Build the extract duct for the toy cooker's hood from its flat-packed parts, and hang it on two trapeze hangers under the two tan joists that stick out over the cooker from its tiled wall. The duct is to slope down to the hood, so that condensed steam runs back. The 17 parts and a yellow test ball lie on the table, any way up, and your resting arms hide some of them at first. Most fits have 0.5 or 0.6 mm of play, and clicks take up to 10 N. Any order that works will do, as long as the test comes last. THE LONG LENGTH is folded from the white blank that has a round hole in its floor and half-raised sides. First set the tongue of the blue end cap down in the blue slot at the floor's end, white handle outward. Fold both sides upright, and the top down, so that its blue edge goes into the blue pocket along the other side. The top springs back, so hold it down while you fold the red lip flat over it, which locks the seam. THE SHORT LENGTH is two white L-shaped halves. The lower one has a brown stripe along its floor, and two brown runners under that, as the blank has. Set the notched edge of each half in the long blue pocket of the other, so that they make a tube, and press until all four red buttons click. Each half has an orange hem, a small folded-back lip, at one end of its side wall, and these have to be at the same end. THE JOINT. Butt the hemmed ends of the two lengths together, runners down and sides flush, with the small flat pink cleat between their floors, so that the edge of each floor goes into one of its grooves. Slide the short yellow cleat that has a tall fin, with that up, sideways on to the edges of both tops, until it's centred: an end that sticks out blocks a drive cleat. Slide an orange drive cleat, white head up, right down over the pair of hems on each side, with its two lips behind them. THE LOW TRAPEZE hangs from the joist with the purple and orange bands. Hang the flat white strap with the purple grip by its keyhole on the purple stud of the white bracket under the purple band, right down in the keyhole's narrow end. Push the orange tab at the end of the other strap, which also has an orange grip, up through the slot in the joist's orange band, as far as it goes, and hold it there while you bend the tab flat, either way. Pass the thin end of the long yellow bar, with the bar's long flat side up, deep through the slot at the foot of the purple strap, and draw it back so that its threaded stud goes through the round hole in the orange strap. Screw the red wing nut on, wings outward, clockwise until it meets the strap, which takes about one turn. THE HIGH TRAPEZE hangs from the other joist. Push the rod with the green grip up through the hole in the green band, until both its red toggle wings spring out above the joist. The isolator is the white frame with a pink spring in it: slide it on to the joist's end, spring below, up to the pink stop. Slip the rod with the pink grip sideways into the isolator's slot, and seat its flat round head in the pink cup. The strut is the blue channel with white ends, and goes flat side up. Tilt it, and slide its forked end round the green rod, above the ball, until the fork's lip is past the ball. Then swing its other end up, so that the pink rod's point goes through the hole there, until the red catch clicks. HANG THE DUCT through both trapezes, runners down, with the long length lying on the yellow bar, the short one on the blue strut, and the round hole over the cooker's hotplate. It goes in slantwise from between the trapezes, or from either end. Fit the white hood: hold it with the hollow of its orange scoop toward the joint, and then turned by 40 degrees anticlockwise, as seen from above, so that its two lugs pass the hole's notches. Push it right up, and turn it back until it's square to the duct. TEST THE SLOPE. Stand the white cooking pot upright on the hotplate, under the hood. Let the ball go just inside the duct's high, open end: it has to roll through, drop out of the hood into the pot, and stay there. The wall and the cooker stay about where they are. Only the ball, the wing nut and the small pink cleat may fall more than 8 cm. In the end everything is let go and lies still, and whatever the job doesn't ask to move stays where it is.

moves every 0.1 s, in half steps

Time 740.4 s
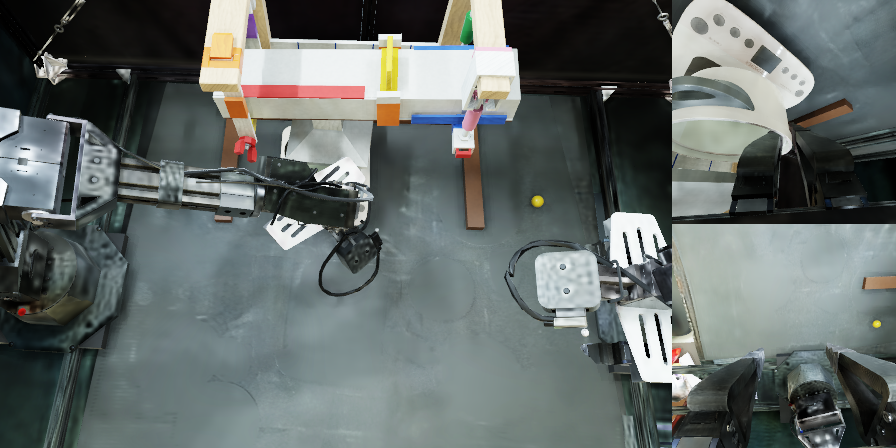C569 R565640275484599500503500600060 L484684333472585544426510433004

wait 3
L500506497
L502510496501502502497
L502516493
L502522493501502504497
L501526492
L501530492
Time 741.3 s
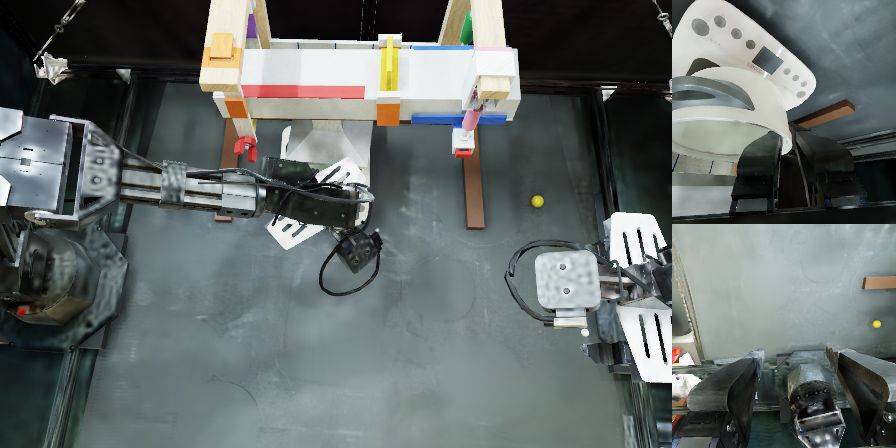C569 R565640275484599500503500600060 L484685333472585545426510434004

L501530492
L498532491
L495528494
L495524491
L493522492500500506497
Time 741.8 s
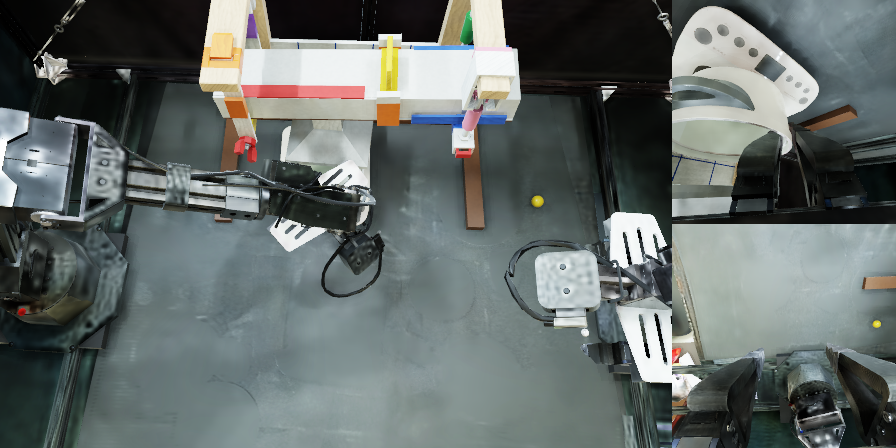C569 R565640275484599500503500600060 L485687333473585545426511434004

L493520492500500506497
L491522492500500506497
L491520492500500506497
L495514494
L498508494
L499504496
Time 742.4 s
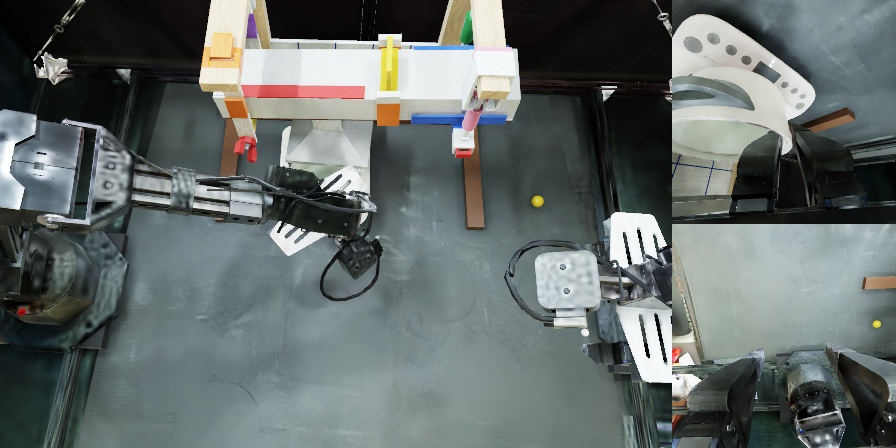C569 R565640275484599500503500600060 L485689332471585545426510434004

L497504500
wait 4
L501502502
L500506500
L498508501
L500500500
hold
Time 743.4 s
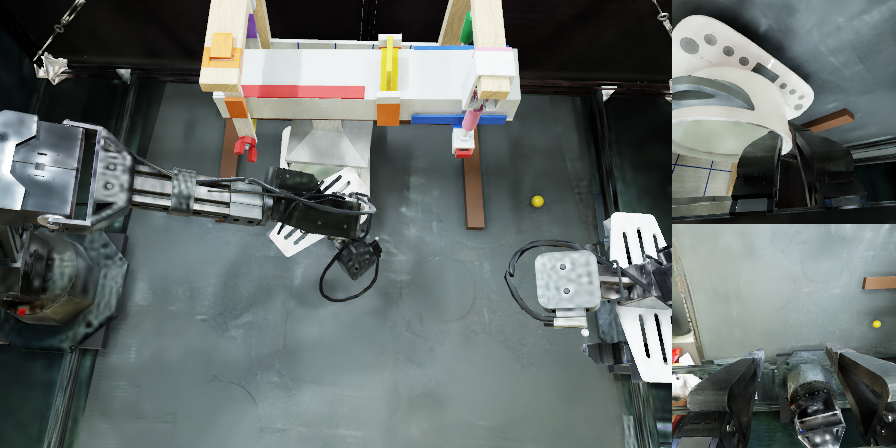C569 R565640275484599500503500600060 L484690332471584545426509434004

hold
hold
L500502500500500500518
L501500502500500500518
L500500500500500500513
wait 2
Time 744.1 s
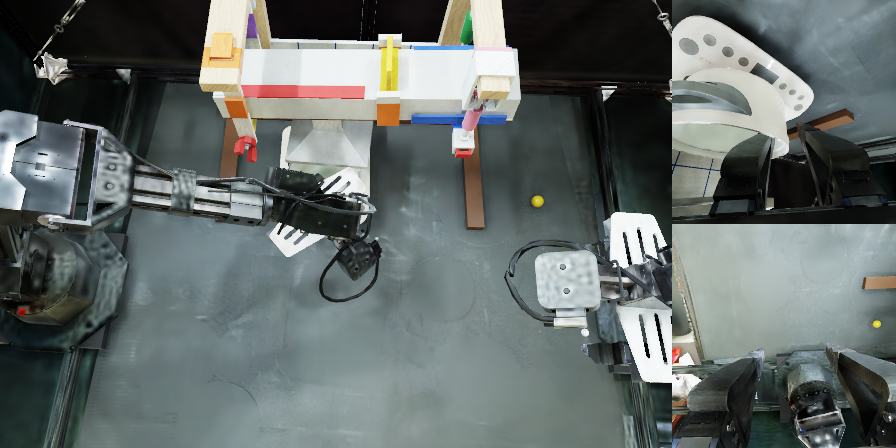C569 R565640275484599500503500600060 L484690332471585545426509434021

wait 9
L508478488
L514456477
L521440466
L525432462
L524438466503504495500
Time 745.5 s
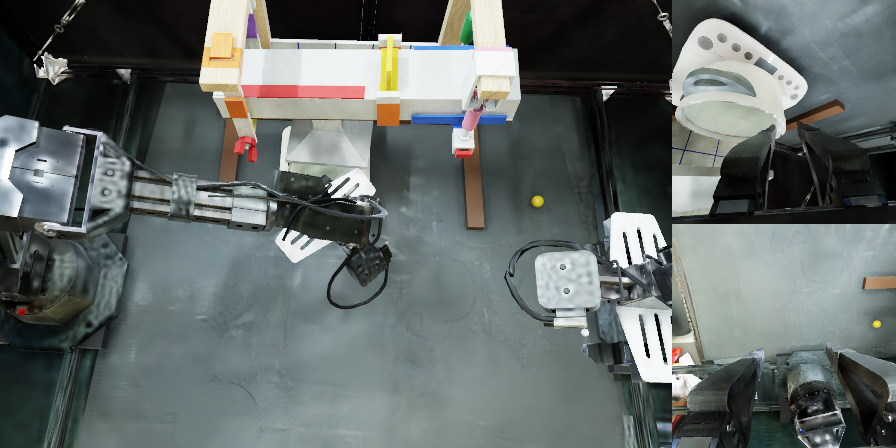C569 R565640275484599500503500600060 L487682328469584545426509433021

L523444472511504491500
L520454477521506484493
L517462483530506479493
L515470487534508475491
L512480489536510477495
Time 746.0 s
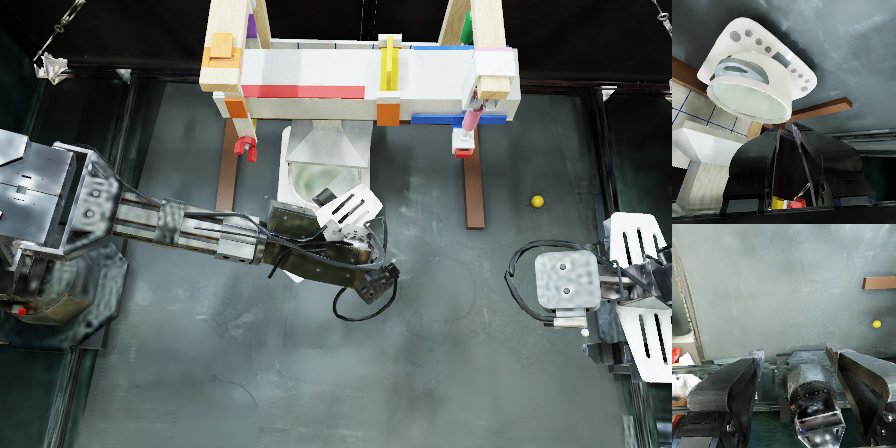C569 R565640275484599500503500600060 L491676324480576562426529440011

L511502491537510478495
L511522491537508478500
L509544492535508480500
L506558495532508485500
L503546497522506492500
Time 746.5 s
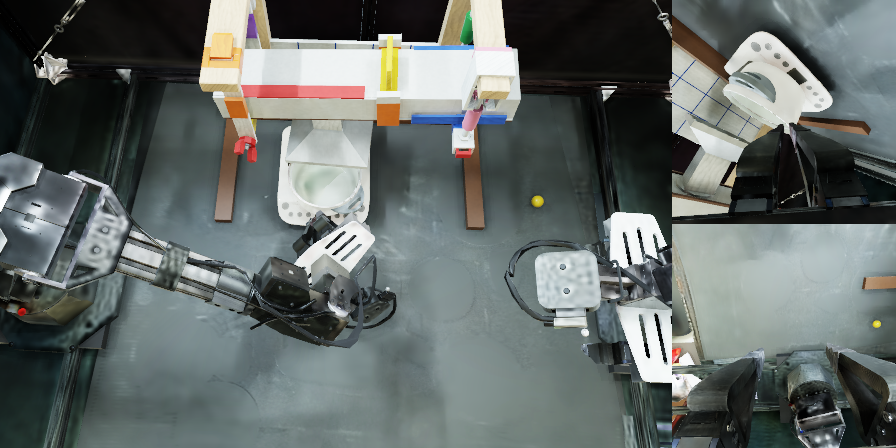C569 R565640275484599500503500600060 L493682322494560580430555454004

L503540497516506494495
L502536499516504494495
L502536499516504494500
L500522497510504496500
L500518497509502498500
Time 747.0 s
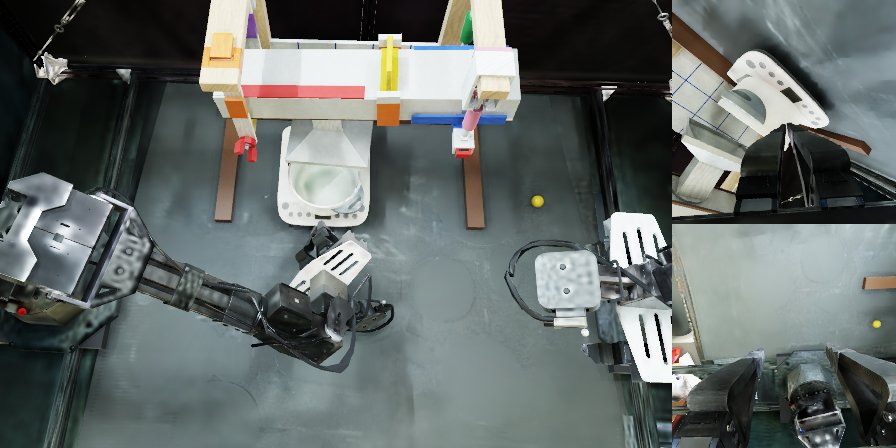C569 R565640275484599500503500600060 L494689321499553585432562461000

L499518498509502498500
L499518498510502496500
L500518497509502498500
L500518497509502498500
L499518498509502498500
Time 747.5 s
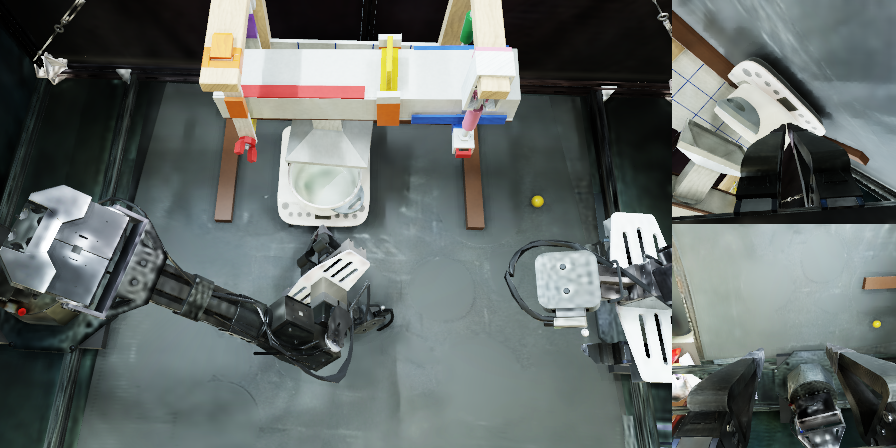C569 R565640275484599500503500600060 L494693321501548588433566465000

L499510498506502498500
L494506500
L497504500
hold
hold
L496502501
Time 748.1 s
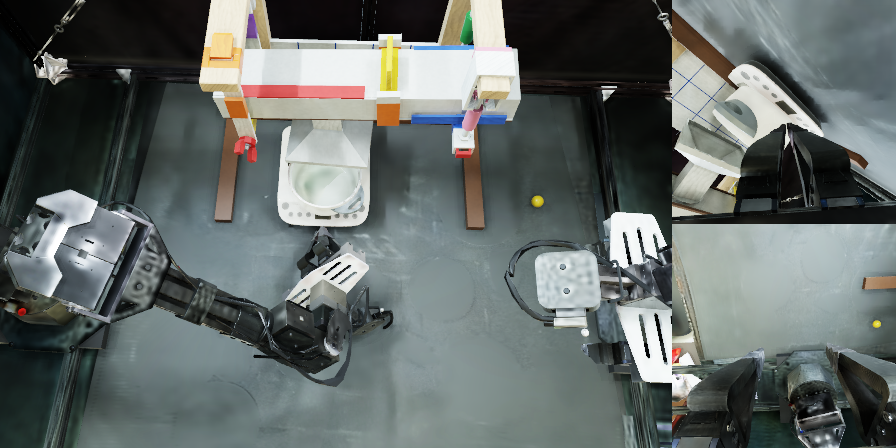C569 R565640275484599500503500600060 L494694321502546589434567466000

L497502500
L499500498
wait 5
L502498511
L503498521
L504498529
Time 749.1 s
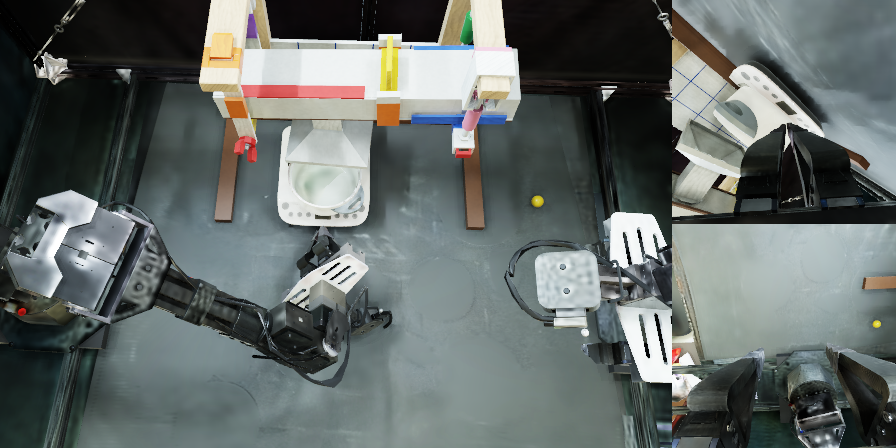C569 R565640275484599500503500600060 L494694321502546589433567467000

L504498539503498500500
L504496539
L506498537
L505498536
L502500536
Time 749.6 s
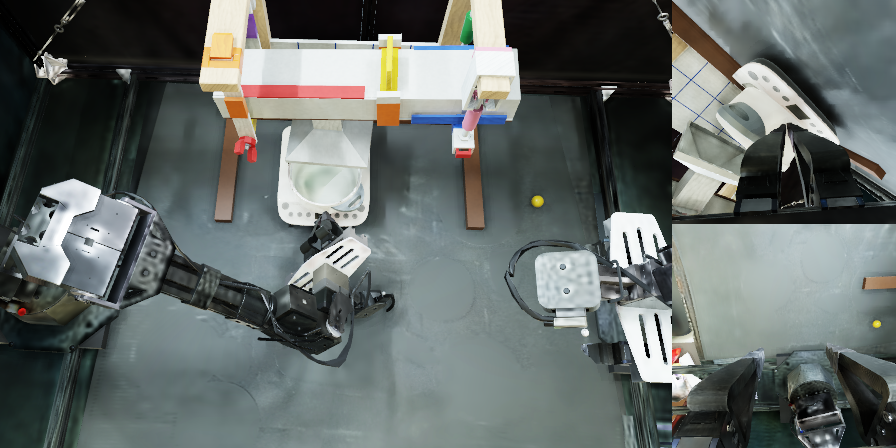C569 R565640275484599500503500600060 L496694328502545589434568468000

L499498538
L499498538
L499496538
L502492538
L502492536
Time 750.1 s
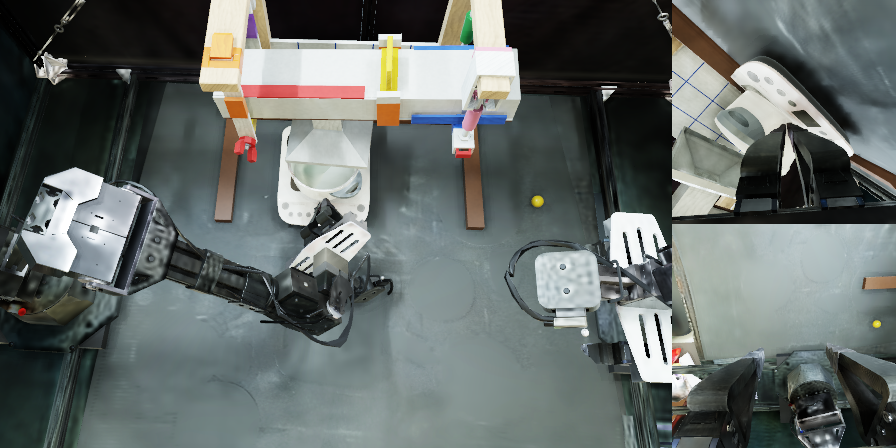C569 R565640275484599500503500600060 L496695335502544590433567468000

L501492531
L501488528
L500488527
L501488526
L503484524
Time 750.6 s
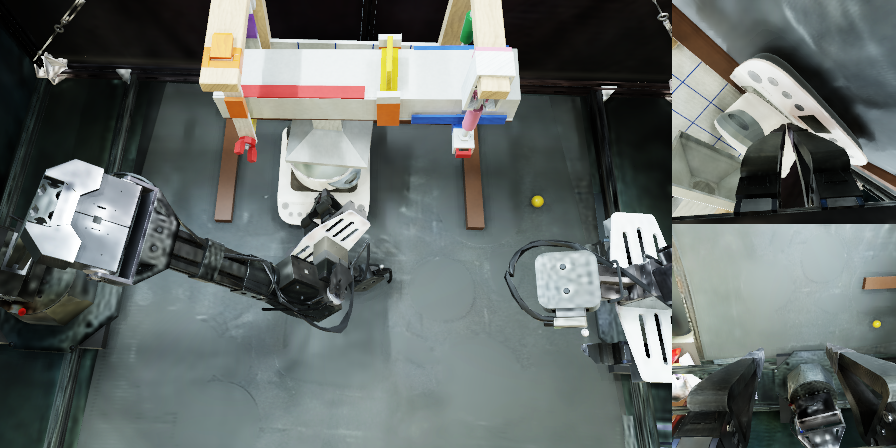C569 R565640275484599500503500600060 L495695339502544590433567468000

L501488523
L503486516
L501488510
L502486509
L501488507
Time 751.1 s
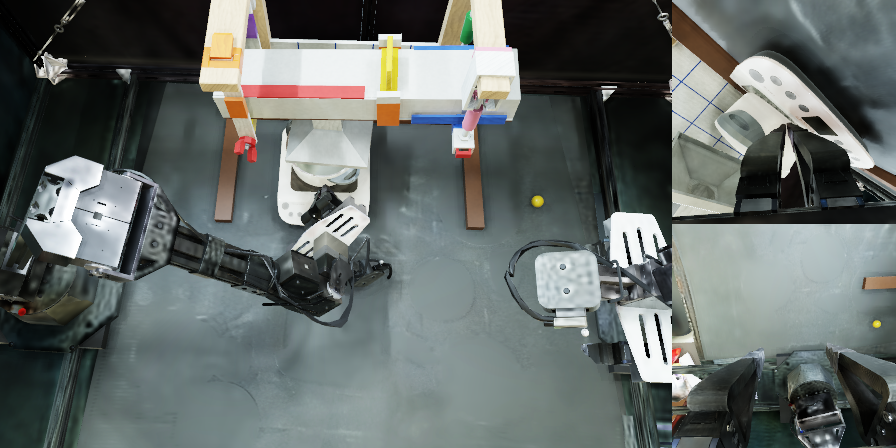C569 R565640275484599500503500600060 L495695340502545590433567468000

L501488507
L501490507
L501494504
L501496502
hold
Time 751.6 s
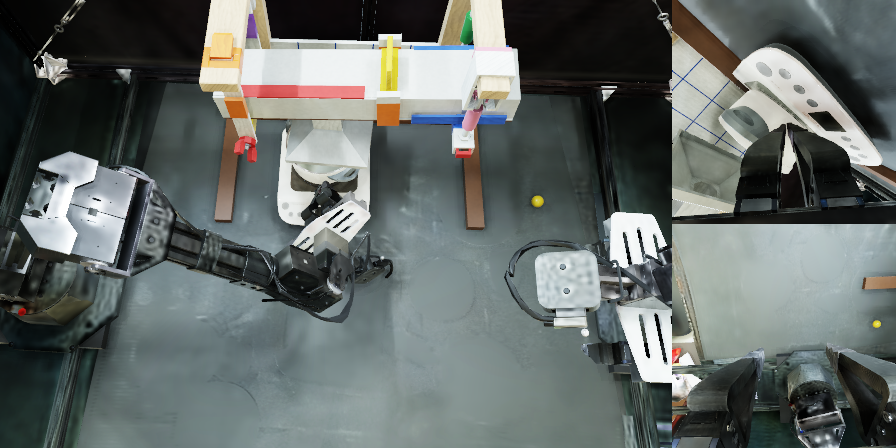C569 R565640275484599500503500600060 L496694341502545589433567468000

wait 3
L500500473
L501500449
L501498431499502498500
L504496422
L486474438493498495514
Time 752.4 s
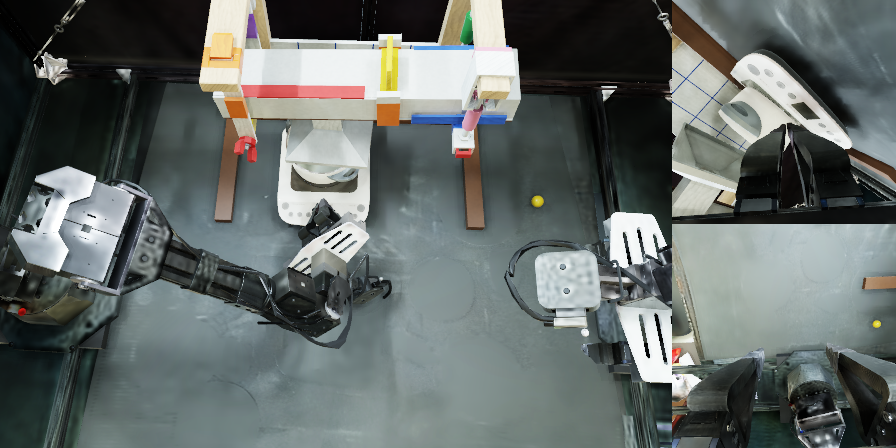C569 R565639275484599500503500600060 L494693332501546589433567467001

L471450454488494492510
L453426467486492491519
L438418474485492492513
L434412473483494493521
L434414473483494493514
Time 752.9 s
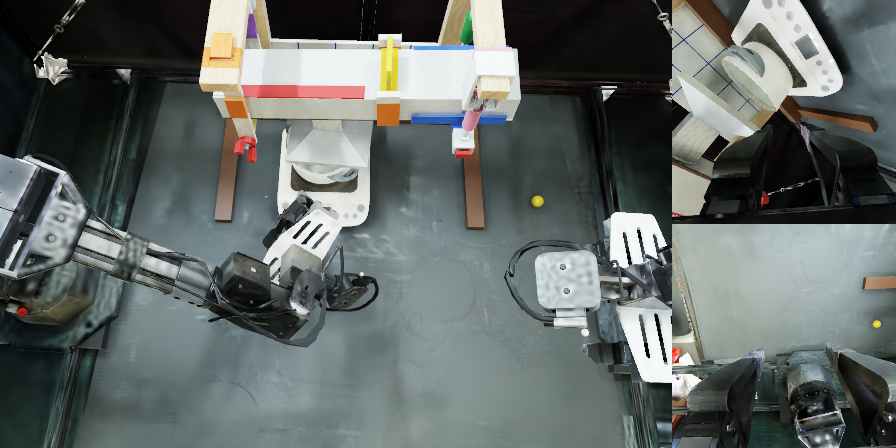C569 R565639275484599500503500600060 L484675326500556583441567455032

L434416473485492495520
L432418474483492496514
L434418473483492496518
L435418474485492495512
L436418476485494495506
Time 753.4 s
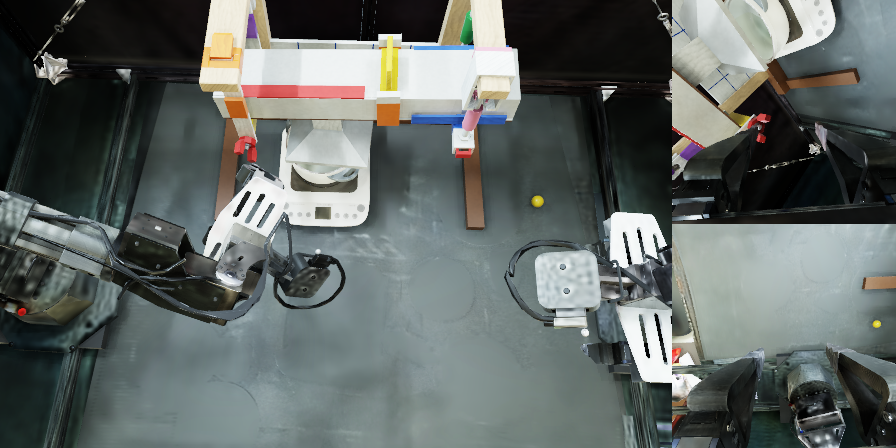C569 R565639275484599500503500600060 L469654321498566575449564442059

L437418473485494495500
L465450478489496496500
L490482485
L505502490
L511506491
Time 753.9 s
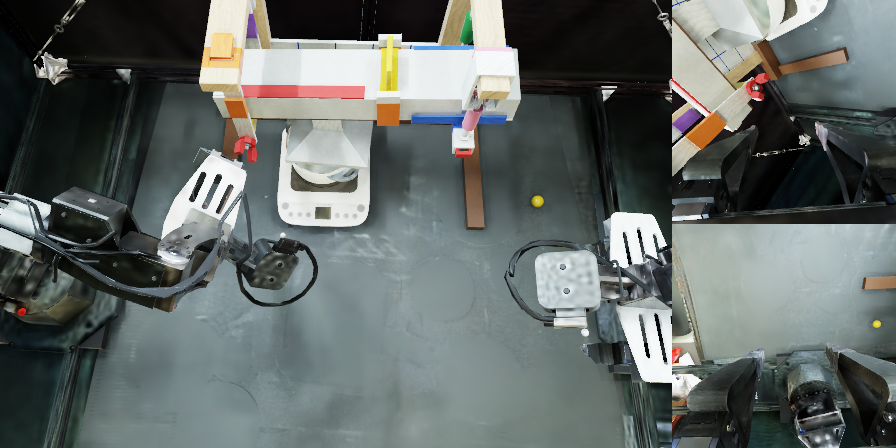C569 R565639275484599500503500600060 L461645319497570571453562437059

L511504491
L511504491
L509506495
L505506496
L503506497
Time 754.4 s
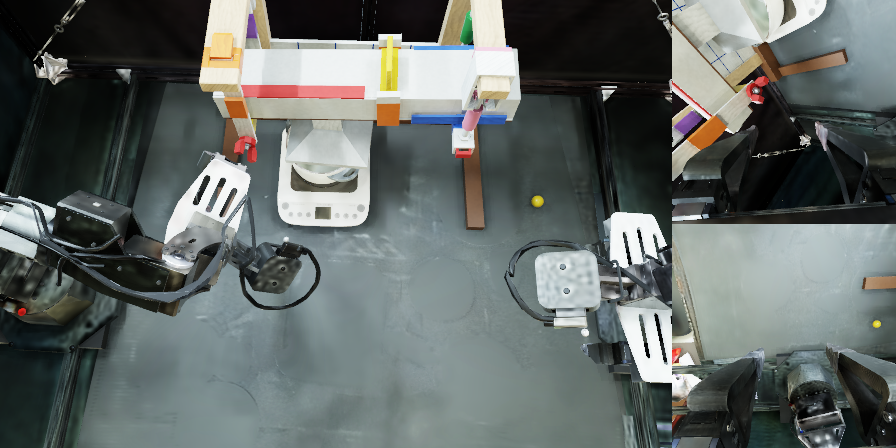C569 R565639275484599500503500600060 L462645319497570571452561437059

hold
hold
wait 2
L516520512511506512500
L531540526518512524500
L539552535525516531500
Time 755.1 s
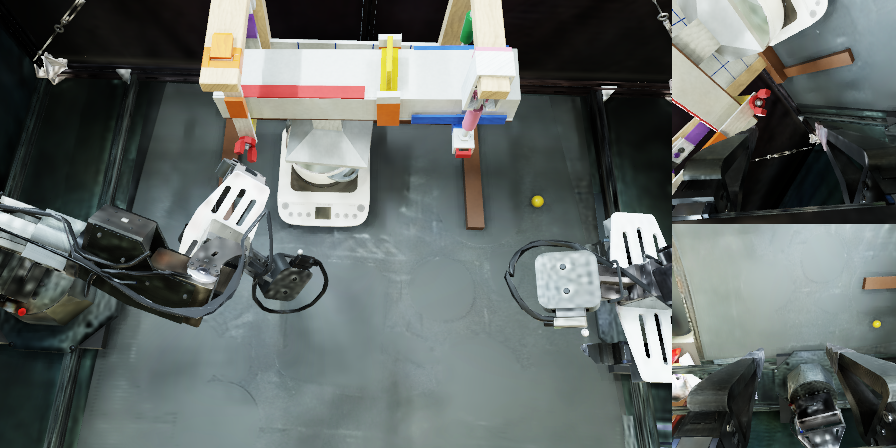C569 R565639275484599500503500600060 L466650320495565576443561445059

L537556542528514532500
L535558546529514533500
L534556545529514533500
L534552545529514533500
L535544544529516533500
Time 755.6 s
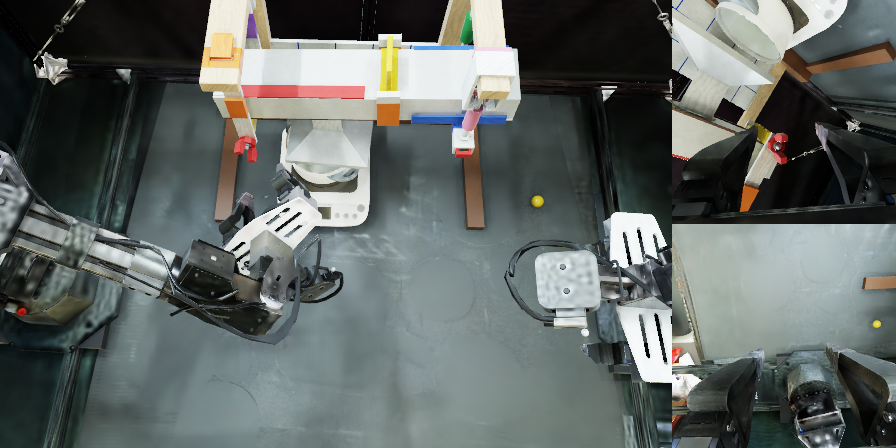C569 R565639275484599500503500600060 L476662328492546588423554465059

L534532545527514535500
L534520545527514535500
L537506545528514532500
L540494542528514529500
L540484542528514529500
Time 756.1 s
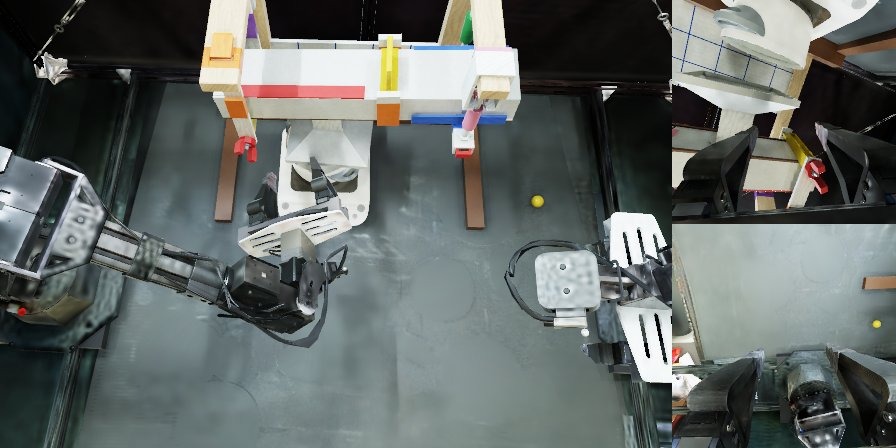C569 R565639275484599500503500600060 L485666336495525597408536486059

L540478540528514529500
L534474539526512527500
L530476535523512523500
L523478530519508518500
L513484521512504511500
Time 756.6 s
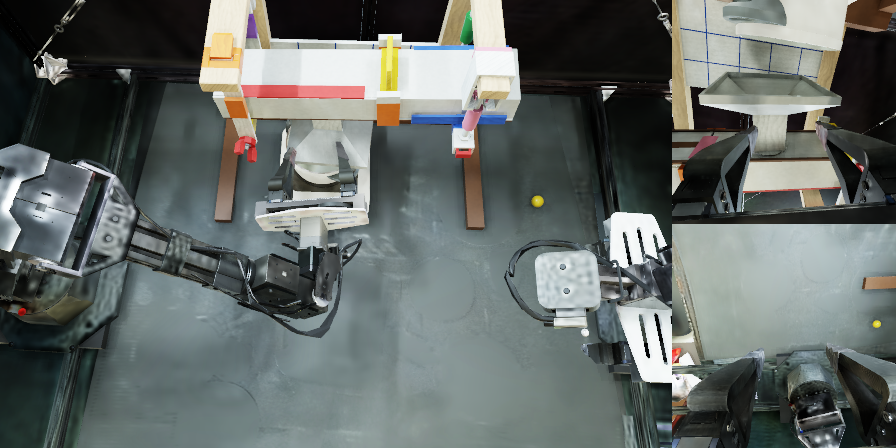C569 R565639275484599500503500600060 L493663342502509600402518500059

L510484518511504506500
L509484516509504508500
L507484518511502509500
L507486520511502509500
L507486520509502508500
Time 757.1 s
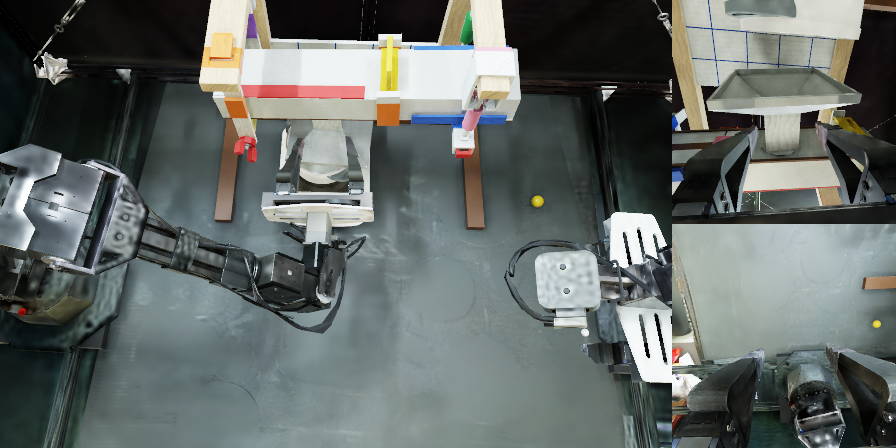C569 R565639275484599500503500600060 L496662344506502600401511506059

L507486518509502508500
L505488515507502508500
L499490511
L497490508
L495492510
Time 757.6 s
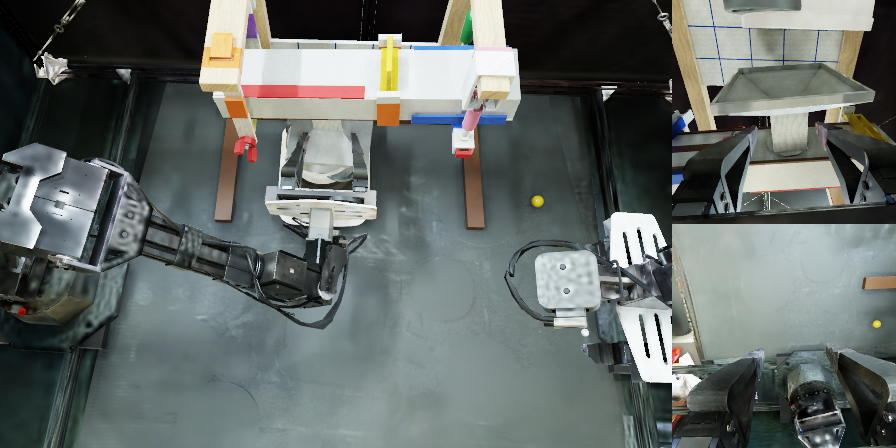C569 R565639275484599500503500600060 L497661346508500600401507508059

L494492508
L494492508
L495492504
L496492501
L496494501
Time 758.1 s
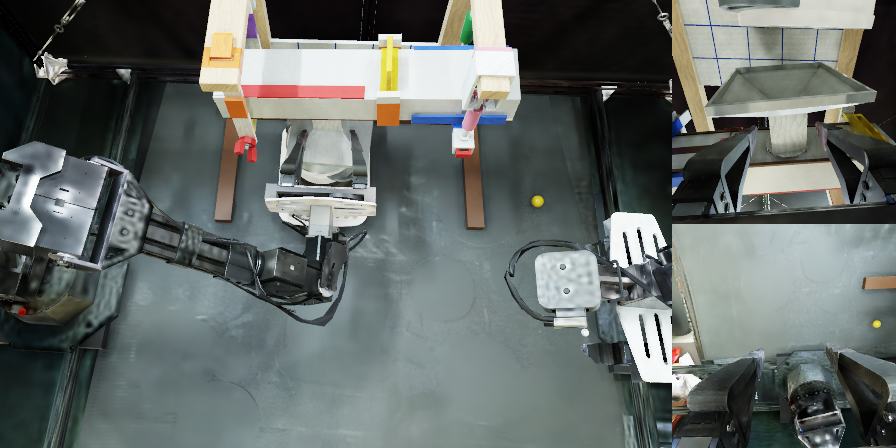C569 R565639275484599500503500600060 L497661347507499600400506507059

L497494500
hold
hold
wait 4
L501498513500504500500
L503496524500506500500
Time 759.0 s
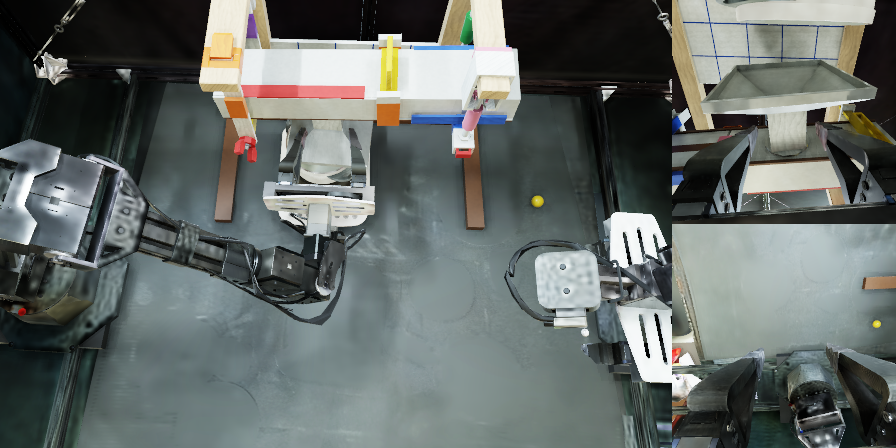C569 R565639275484599500503500600060 L497660347508499600401506508059

L501496523
L500496524502504499500
L503496521
L503496521500504497500
L502498514
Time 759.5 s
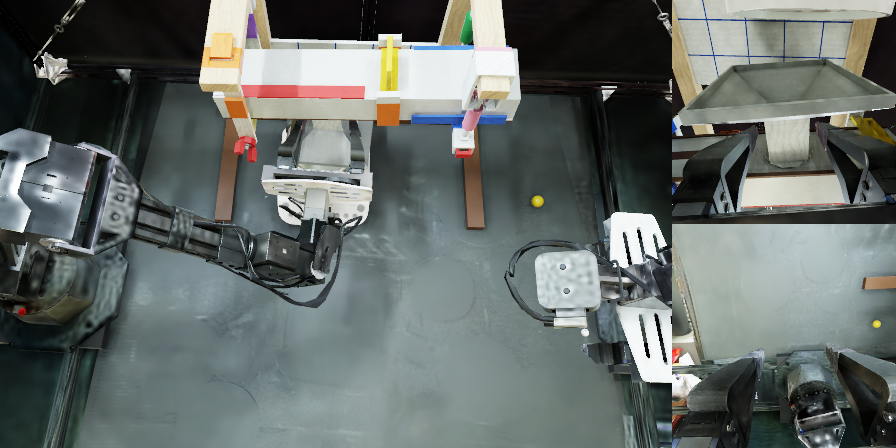C569 R565639275484599500503500600060 L497659352511498599401506511059

L502498514
L502500514
L502502517
L501500520
L502500514
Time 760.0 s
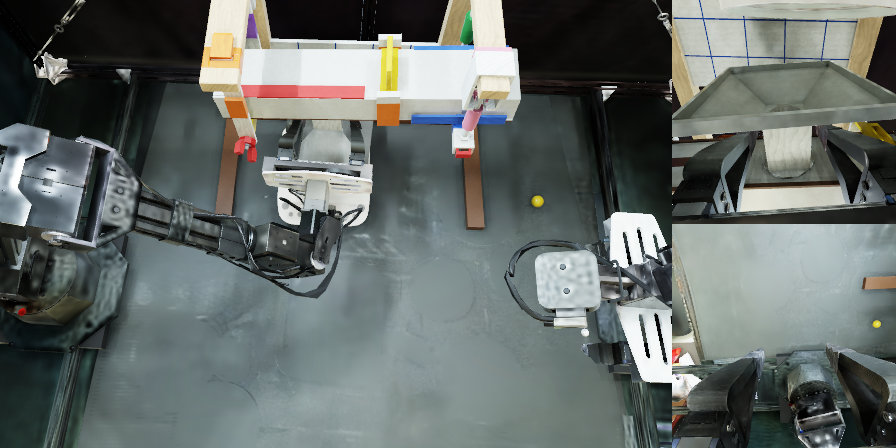C569 R565639275484599500503500600060 L497659355511499599401506511059

L501502510
L501500504
hold
hold
L501500502500502497476
L501500502502500499476
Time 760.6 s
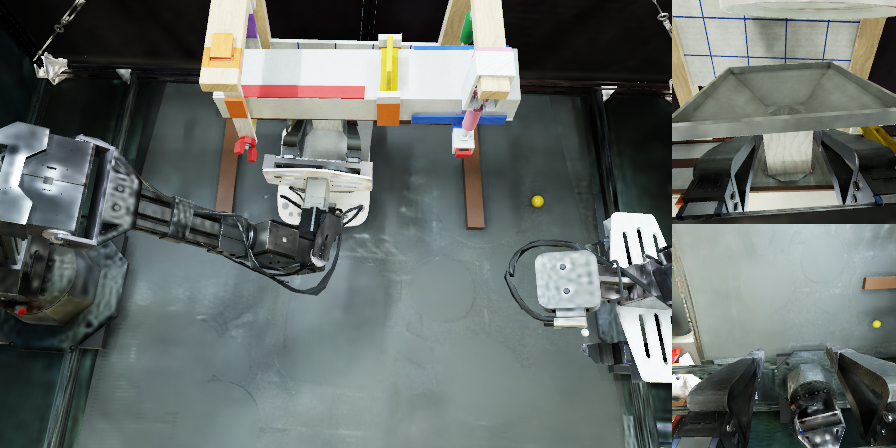C569 R565639275484599500503500600060 L497659356512498599401507512045

L500500503500500500487
L500502500500500500494
L500500500500500500494
L502502499500500500494
L502500499500500500504
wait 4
L502500499500498500500
L500500500500494500500
L500500500500492500500
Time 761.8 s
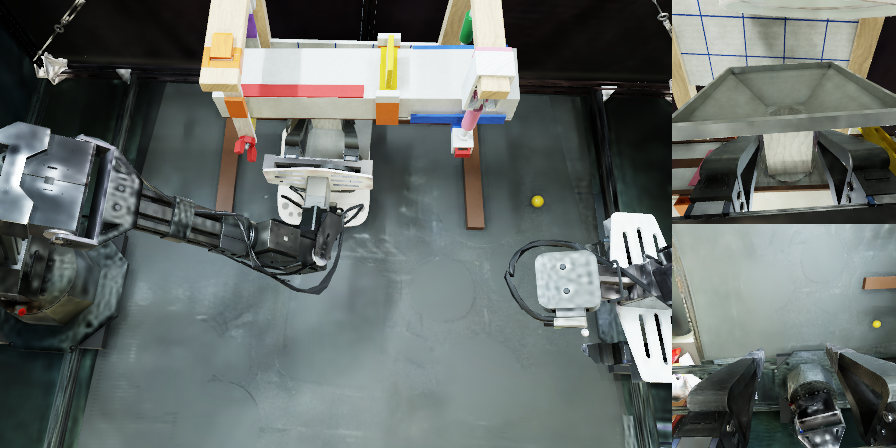C569 R565639275484599500503500600060 L497659356510498600401508510042

L502502499498492501500
L502502499498494501500
L502502499500494500500
L503502497
hold
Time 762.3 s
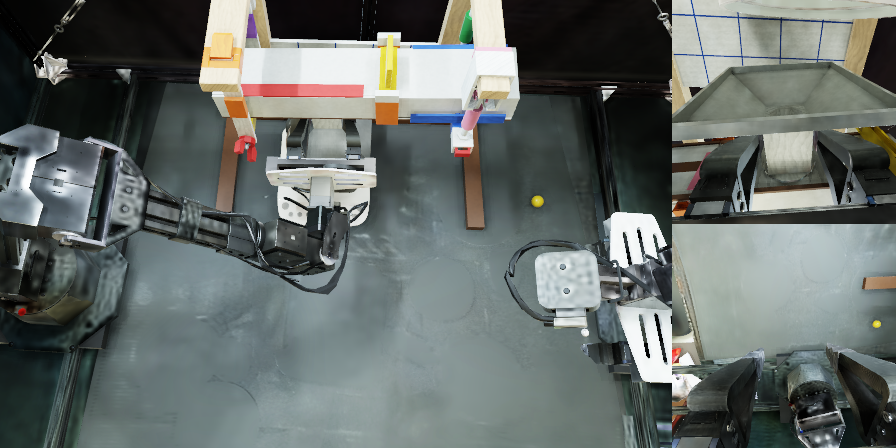C569 R565639275484599500503500600060 L497659356506499600400508506042

hold
hold
L503502497
hold
hold
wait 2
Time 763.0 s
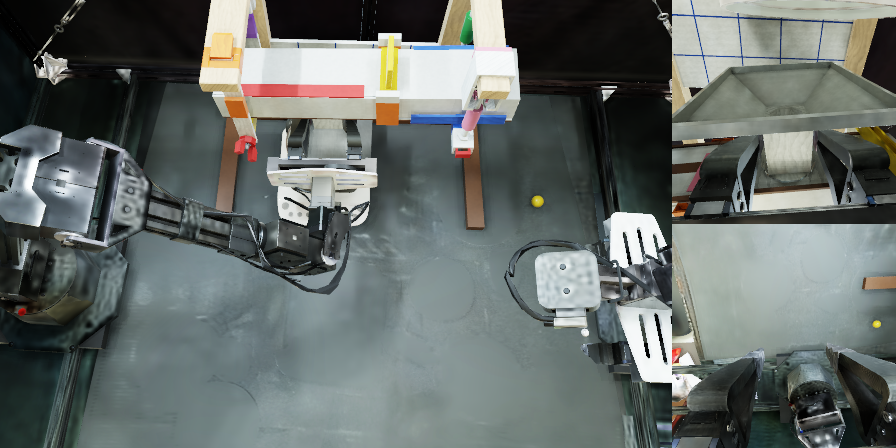C569 R565639275484599500503500600060 L497659356505499600400508505042

L500500500498500501518
L500500500498500501518
L500500500500500500512
hold
hold
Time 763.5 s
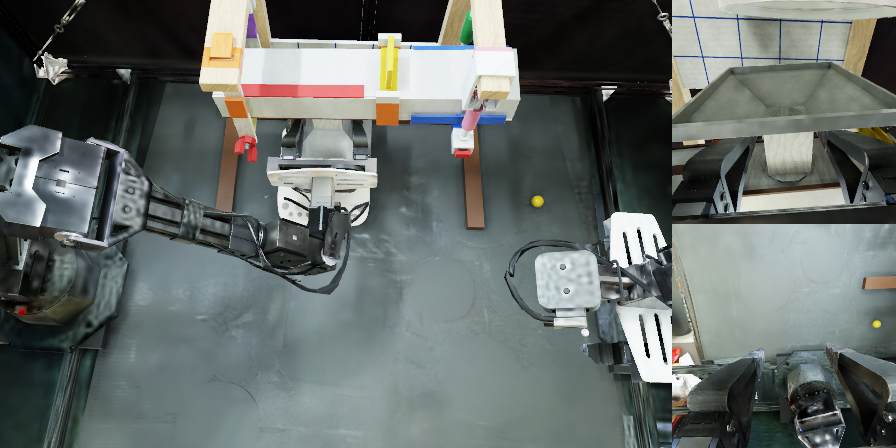C569 R565639275484599500503500600060 L497659356505499600400507505059

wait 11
R507520520502496499500 L500500482
R515540542502492496500 L500500463
R520554560500490494500 L498498449
R523556563500490494493 L497500444
R523558560499490496493 L495500449
